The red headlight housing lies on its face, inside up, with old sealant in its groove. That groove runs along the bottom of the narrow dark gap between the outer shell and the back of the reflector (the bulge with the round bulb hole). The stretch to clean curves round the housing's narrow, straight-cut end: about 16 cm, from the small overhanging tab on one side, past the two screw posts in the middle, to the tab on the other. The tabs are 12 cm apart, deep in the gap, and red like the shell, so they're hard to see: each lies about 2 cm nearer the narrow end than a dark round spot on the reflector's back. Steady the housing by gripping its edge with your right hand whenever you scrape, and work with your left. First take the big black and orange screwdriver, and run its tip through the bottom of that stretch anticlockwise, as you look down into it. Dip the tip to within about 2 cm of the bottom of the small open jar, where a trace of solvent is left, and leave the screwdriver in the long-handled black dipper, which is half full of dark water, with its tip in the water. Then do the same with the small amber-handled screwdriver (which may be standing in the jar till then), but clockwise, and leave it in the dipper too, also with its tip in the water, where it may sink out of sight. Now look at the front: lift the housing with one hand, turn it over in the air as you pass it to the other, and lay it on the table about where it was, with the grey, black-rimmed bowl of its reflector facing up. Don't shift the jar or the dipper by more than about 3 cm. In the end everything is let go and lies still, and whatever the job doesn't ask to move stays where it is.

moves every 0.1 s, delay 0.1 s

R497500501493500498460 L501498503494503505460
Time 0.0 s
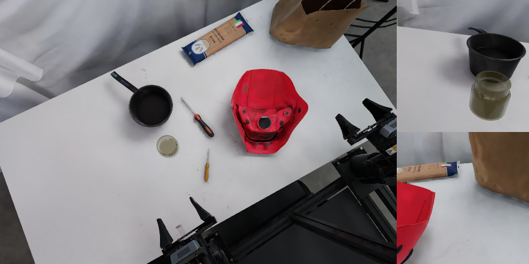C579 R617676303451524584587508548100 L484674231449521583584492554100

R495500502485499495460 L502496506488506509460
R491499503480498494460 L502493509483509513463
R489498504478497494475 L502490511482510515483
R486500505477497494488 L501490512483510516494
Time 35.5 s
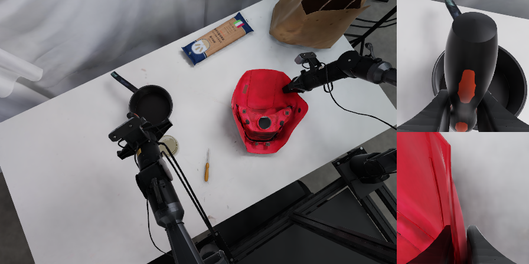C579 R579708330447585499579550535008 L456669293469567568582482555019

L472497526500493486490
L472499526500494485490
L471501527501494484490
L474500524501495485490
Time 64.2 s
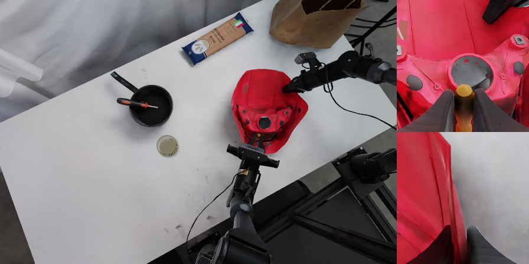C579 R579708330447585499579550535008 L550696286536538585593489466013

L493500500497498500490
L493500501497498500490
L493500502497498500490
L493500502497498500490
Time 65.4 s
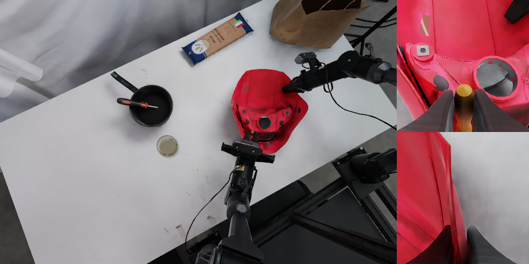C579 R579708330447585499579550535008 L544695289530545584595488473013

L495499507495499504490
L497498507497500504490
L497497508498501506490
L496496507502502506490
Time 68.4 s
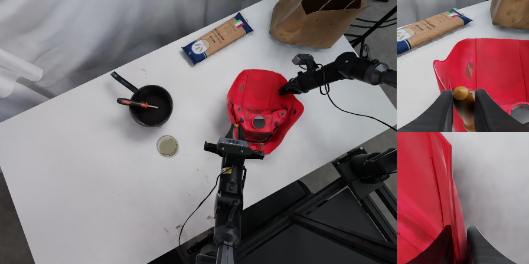C579 R575706328444583497580555526008 L526671288515538591599497485016

R514504508507494497493 L447507491496487507485
R515505508508492496493 L443508490495486507484
R515505505507491496493 L437509488495485507484
R515505503506490496493 L431510487495482506490
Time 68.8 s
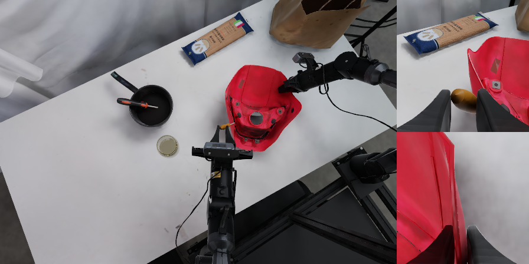C579 R576707330445583501581553526008 L514670287505537593600498496016

R509503497503492498493 L457509489495488503487
R500500496 L470500492498491501487
R498499497 L466497492500490500487
R498499497 L458496491500487499490
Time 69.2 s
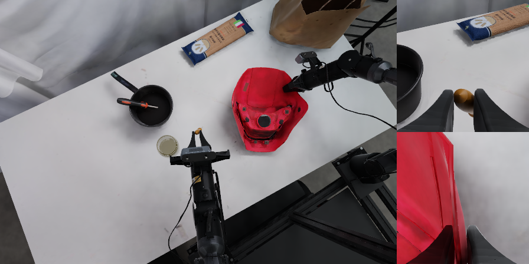C579 R580708331447585500580549535008 L496673284487541590599503513014

R498500498 L470497493500491499490
R498500498 L471498493500491499490
R498500498 L466498493500490499490
R498500499 L460497492500488499490
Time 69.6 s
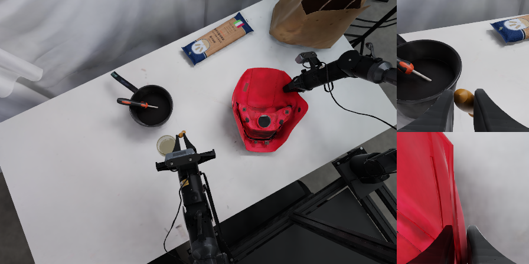C579 R580708331447585500580549535008 L486673281478541588597503523014

R498499499 L463509494500489499490
L469521497500490499490
L481530499501494499490
L491532499501497500490
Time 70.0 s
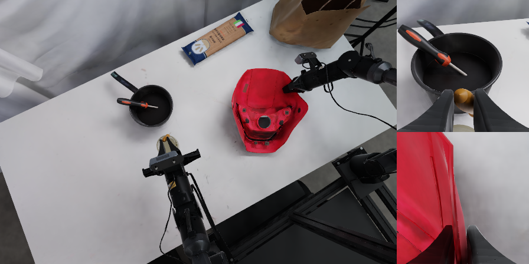C579 R579708330447585500579549536008 L475677279468542585594503534014

L497529500
L499522501
L499519500
L500517499
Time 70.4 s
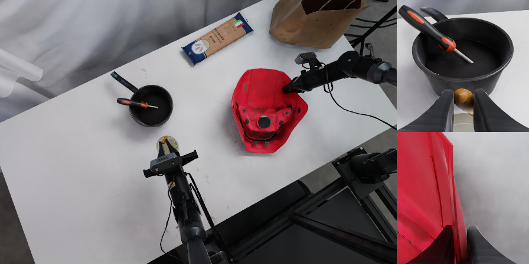C579 R579708330447585499579549536008 L473686279466541585593503536014

L500516498
L500515497
L500514497
L500514497
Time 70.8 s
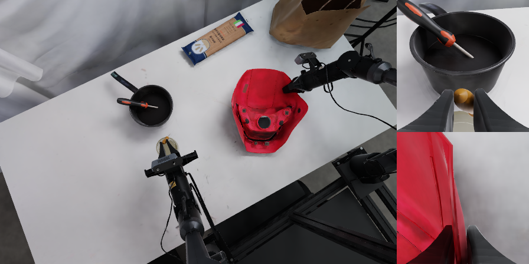C579 R579708330447585499579549536008 L473691280466540585593503536014

L500513497
L500512497
L500511497498499498490
L501511496497499498490
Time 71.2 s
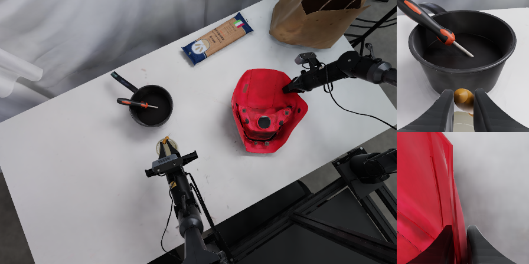C579 R579708330447585499579549536008 L473692280466538586593503536014

L501511496496499498490
L501510496496499498490
L501510495496499498490
L501511495496500497490
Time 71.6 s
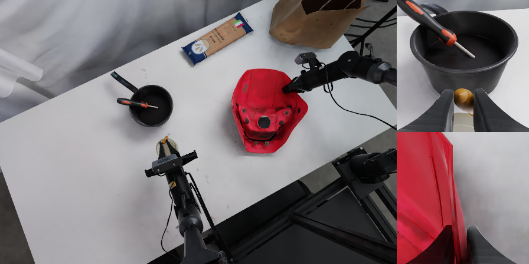C579 R579708330447585499579549535008 L473692280465538586593503536014

L501510496496500498490
L502510496497500498490
L502509496497500498490
L502509497497500498490
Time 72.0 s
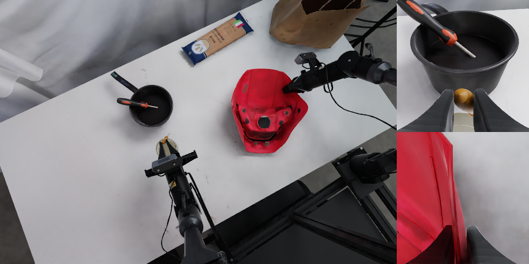C579 R579708330447585499579550535008 L473692280465538586593503537013

L502507497497500498490
hold
L498489505504500501490
L498487506505500502490
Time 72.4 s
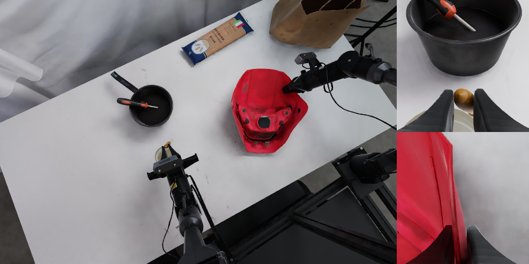C579 R579708330447585499579550535008 L474698277467546582593502536013

L498487506505500502490
L498488506505500502490
L498490505504500502490
L498492504503500501490
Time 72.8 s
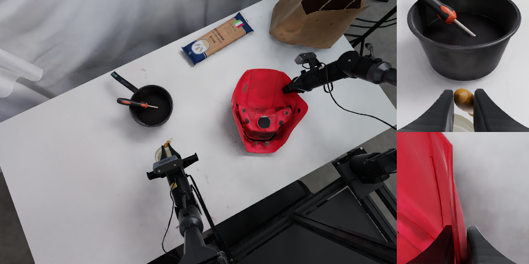C579 R579708330447585499579550535008 L474696278466544583593502537013

L499495503
L499497502
hold
hold
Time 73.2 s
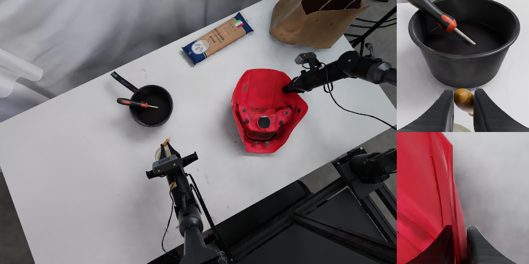C579 R579708330447585499579550535008 L473695279466542584593502537013

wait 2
L503483499501502503490
L505465499502503506490
L506456497499505508490
L506455494495505509490
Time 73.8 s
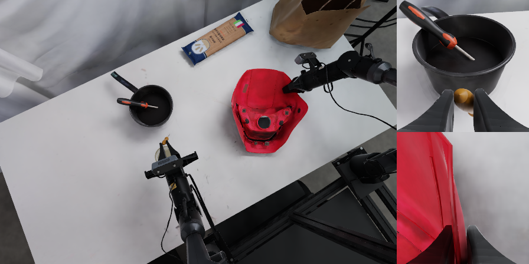C579 R579708330447585499579550535008 L473686279465537586593504536013

L504466487488505509490
L502476480483504508490
L501489472478504506490
L501497466475503505490
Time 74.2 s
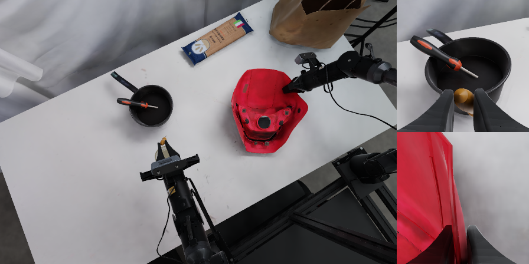C579 R579708330447585499579550535008 L474672275466541584594516530013

L501509468477502503490
L501518473481502502490
L500532486488502501490
L499539495493502500490
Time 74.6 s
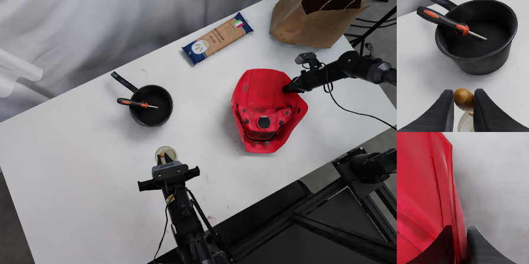C579 R579708330447585499579550535008 L474673266465557575593527523013

L499536499496501499490
L499534500497500499490
L499530501
L500530501
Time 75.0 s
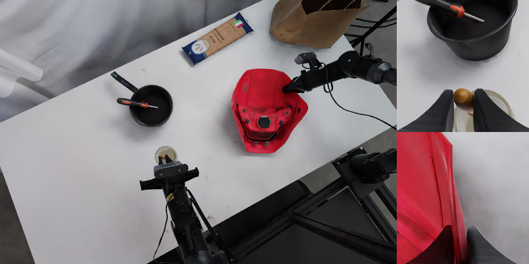C579 R579708330447585499579550535008 L474683267466558574594527522013

L500526499
L501523499
L501521498
L501519498
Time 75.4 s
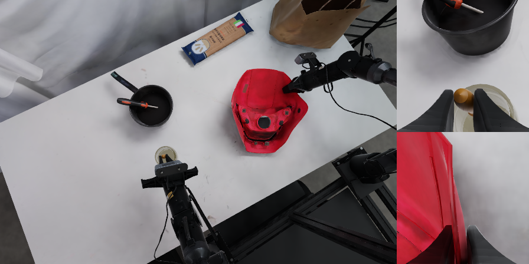C579 R579708330447585499579550535008 L473688268465558574594527522013

L502518497
L502518497
L502518497
L502517497
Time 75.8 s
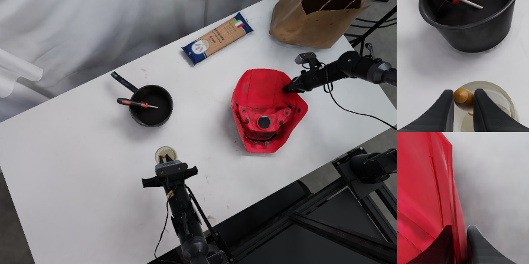C579 R579708330447585499579550535008 L473691268465558574594527522013

L502514497
L502511496
L503510496497501499490
L503510495497501498490
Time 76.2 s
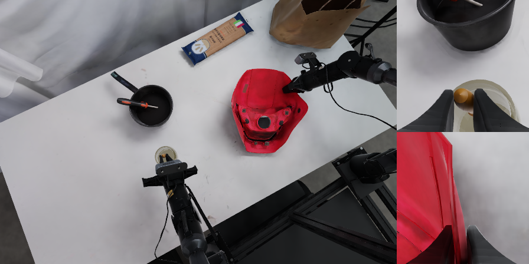C579 R579708330447585499579550535008 L473692268465558574594527522013

L503510495497500498490
L503510495497500498490
L502508496
L501506497
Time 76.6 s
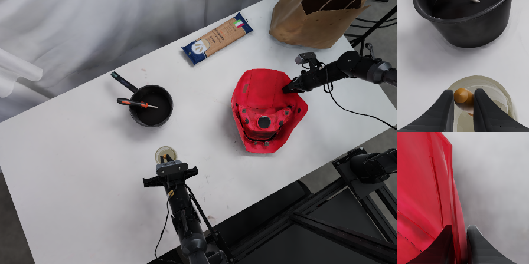C579 R579708330447585499579550535008 L473694268466559573594527521013

L501503498
L501502499
hold
hold
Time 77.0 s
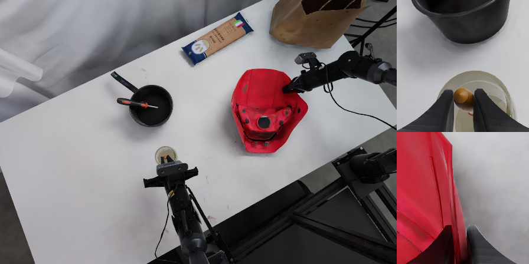C579 R579708330447585499579550535008 L473695267467560573594527521013

L501481498
L502461496
L502444495
L502437496
L503443502500503502490
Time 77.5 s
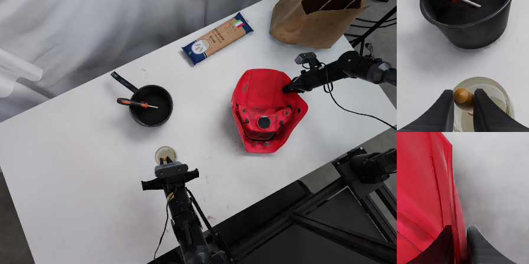C579 R579708330447585499579550535008 L474684266466561572594526522013

L505450509497506504490
L505464524493511507490
L504473535491513509490
L502484528493510507490
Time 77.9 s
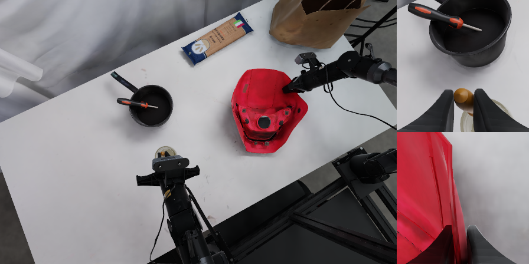C579 R579708330447585499579550535008 L475669271470564570594532512013

L502490531492511509490
L502492535491512510490
L502492531493510509490
L503492533492511510490
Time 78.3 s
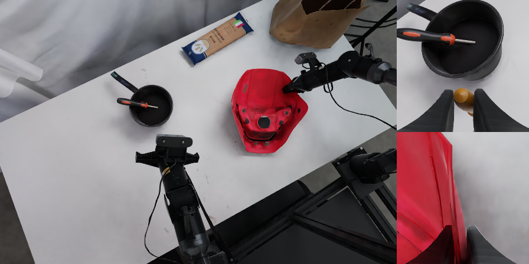C579 R579708330447585499579550535008 L475668280472568567592539499013

L503493537491513511490
L503493531493511509490
L504495533492511510490
L506497537491512511490
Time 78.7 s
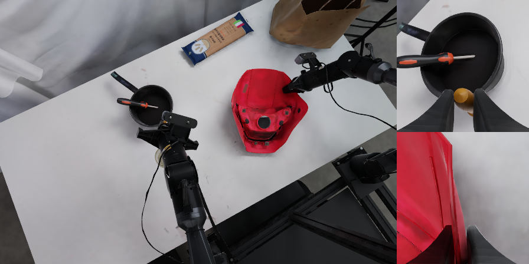C579 R579708330447585499579550535008 L476668292473573563586547482013

L505497531493510510490
L506499532493510511490
L507500536492511512490
L506499531493510510490
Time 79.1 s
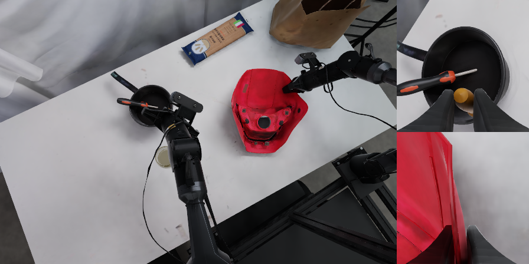C579 R579708330447585499579550535008 L478670301473576559579553469013

L508501531492510511490
L509503534491511513490
L509502529493509511490
L511505530493510512490
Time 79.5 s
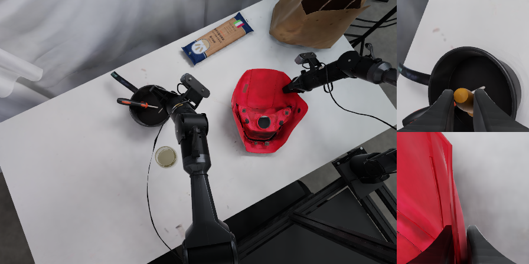C579 R579708330447585499579550535008 L481674314470579554567558453013

L512507532492510513490
L510504527494509511490
L512508527493509512490
L512511529492509513490
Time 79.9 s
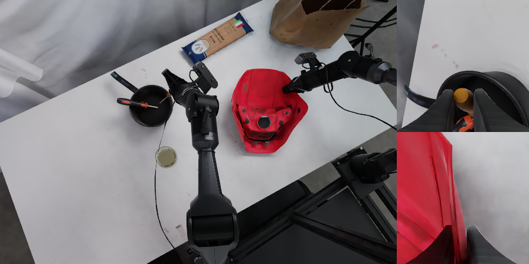C579 R579708330447585499579550535008 L484678323466580550555560442013

L510506522494507511490
L499512513496506509490
L488516507497504507490
L477520503499503505490
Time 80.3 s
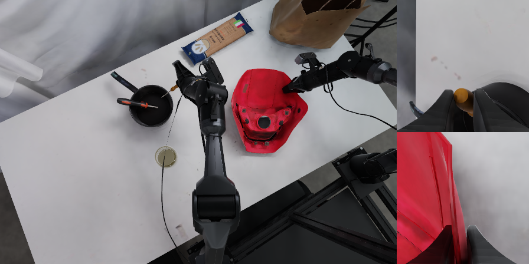C579 R579708330447585499579550535008 L487684328462580546545560434013

L470524498500502503490
L476517497
L476517497
L477516497
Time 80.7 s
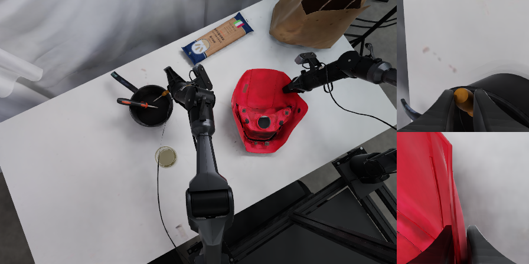C579 R579708330447585499579550535008 L478693326460580545544560433013

L482513499
L482511499
L484509499
L485507499
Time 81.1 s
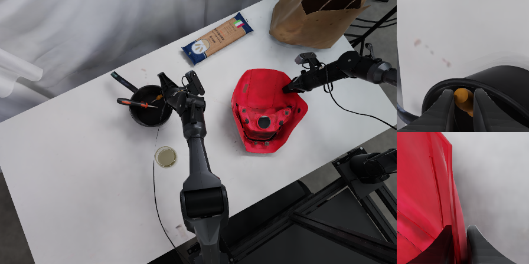C579 R579708330447585499579550535008 L472699325460580546543560432013

L488506499
L492502501
L494501501
L494500501
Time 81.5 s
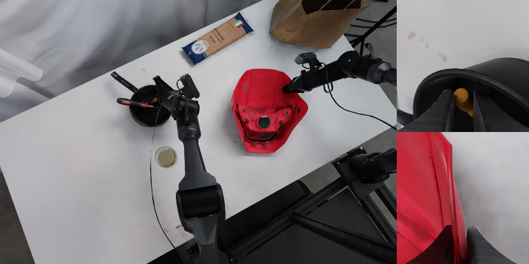C579 R579708330447585499579550535008 L469702324460580546543560432013

L493501500
L492502500
L492503500
L493502501
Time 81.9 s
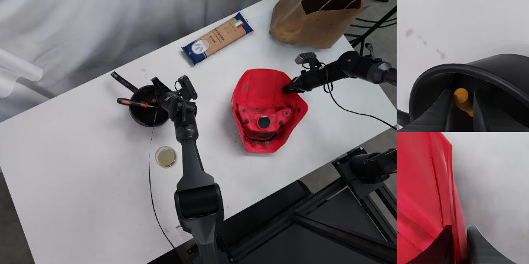C579 R579708330447585499579550535008 L467703323461580546543560433013

L496499501
L497498501
L497498501
L497499501
L497499501
L497499501
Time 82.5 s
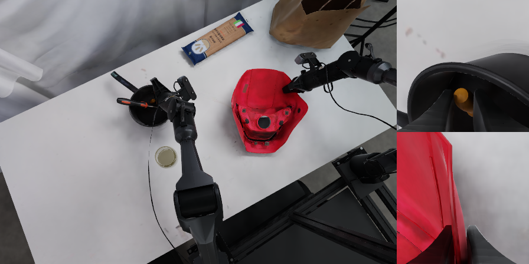C579 R579708330447585499579550535008 L467704324461579546542561433013

L498499500
hold
hold
hold
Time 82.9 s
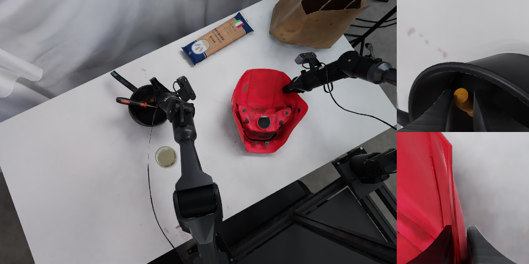C579 R579708330447585499579550535008 L466703324461579547542561433013

hold
L500499500500500500515
L500499500500500500515
L499499500500500500511
L501499500
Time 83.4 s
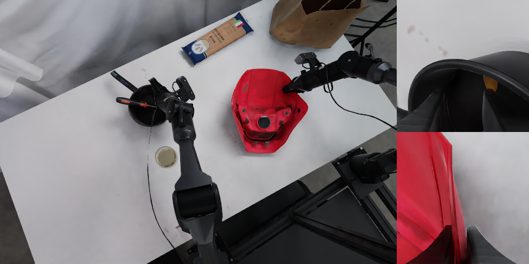C579 R579708330447585499579550535008 L465704324460579547542561433027

L503499501
L503499501
L502499501
hold
L507484496
L512469491
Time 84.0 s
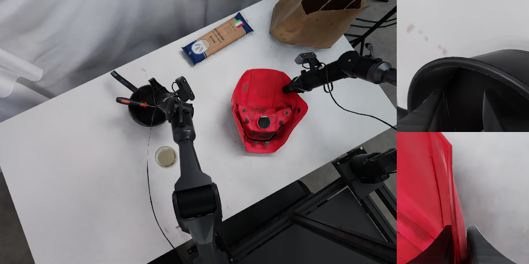C579 R579708330447585499579550535008 L465703323460579547542561433027

L514456485
L514451482500499499500
L507458474502497495513
L501466467503495492513
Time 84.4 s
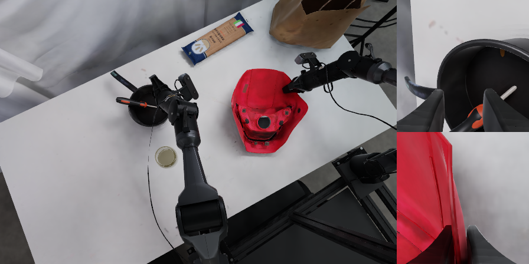C579 R579708330447585499579550535008 L469689320460578549541563434030

L497481461506492489506
L491491457508490487500
L492497466507491489500
L494498468509490489500
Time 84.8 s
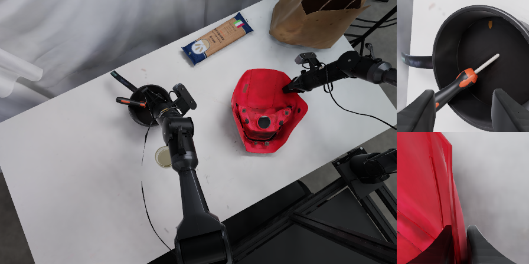C579 R579708330447585499579550535008 L467682305465579550554561442039

L495499465511489489500
L497499469510490490500
L496500467511489490500
L496500465512488489500
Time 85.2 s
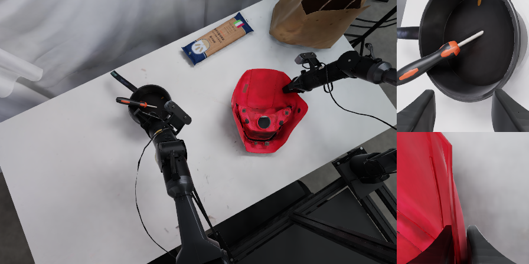C579 R579708330447585499579550535008 L466682295467578554564560452039

L497500468511489490500
L498504468510489491500
L499508466509489492500
L499510468508489493500
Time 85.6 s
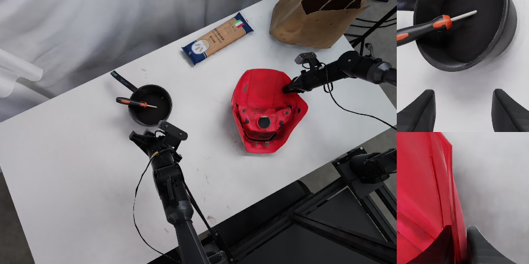C579 R579708330447585499579550535008 L465683283468575558575558467039

L500514468506488492500
L501516468505488492500
L502519467504489492500
L504522466504489492500
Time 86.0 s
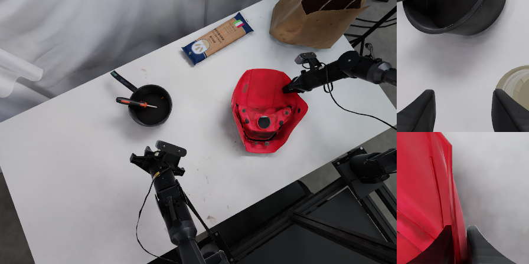C579 R579708330447585499579550535008 L466689270467575557583552480039

L505523467503489492500
L505523468502489493500
L504527472499490492500
L504532476497490491500
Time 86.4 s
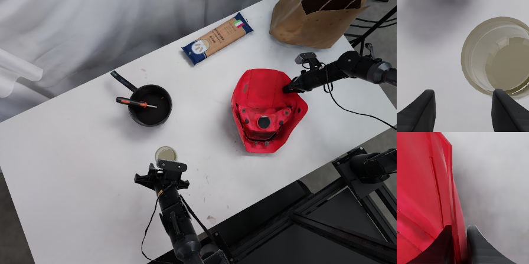C579 R579708330447585499579550535008 L468696260467577555588547488039

L502526484498493493500
L502529493495495493500
L501531499493497493500
L501531501492498493500
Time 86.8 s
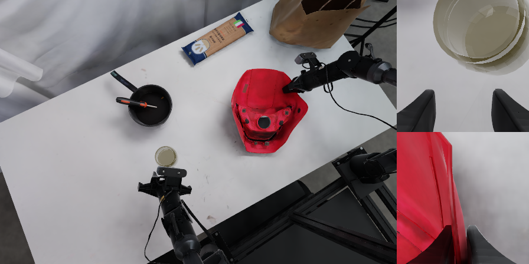C579 R579708330447585499579550535008 L469705254469582549591540491039

L500525503493499494500
L499519505496499496500
L499515505497499497500
L499513504497499497500
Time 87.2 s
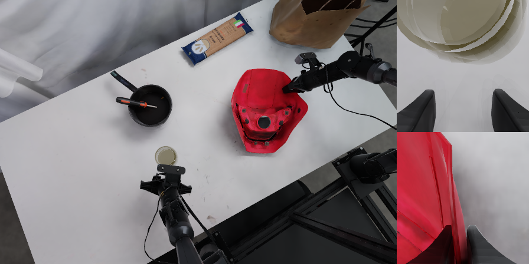C579 R579708330447585499579550535008 L470714253474587541594533488039

L499510505498500498500
L500509505498500498500
L500509505498500498500
L500509505498500498500
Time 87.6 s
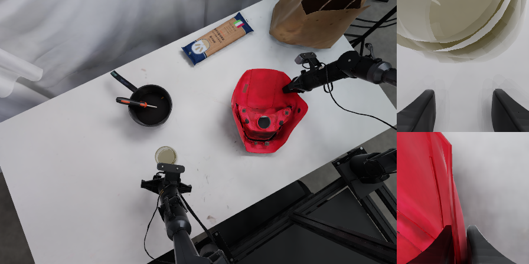C579 R579708330447585499579550535008 L470718253477590538595530488039

L500508504
L499505504
L499502504
L499501505
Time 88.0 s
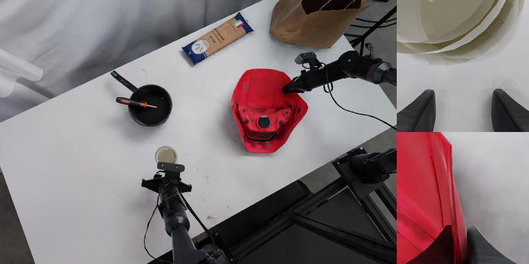C579 R579708330447585499579550535008 L470720253478591536595529487039

L499500505
L499500505
L499500503
hold
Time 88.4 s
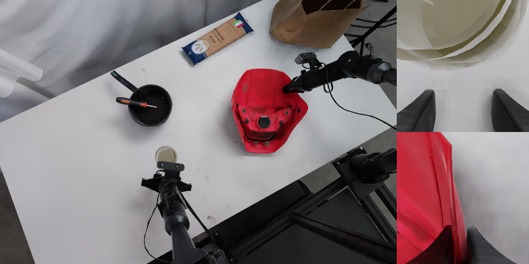C579 R579708330447585499579550535008 L470720254478590536595529487039

hold
hold
hold
L501500505
L502500510500500498500
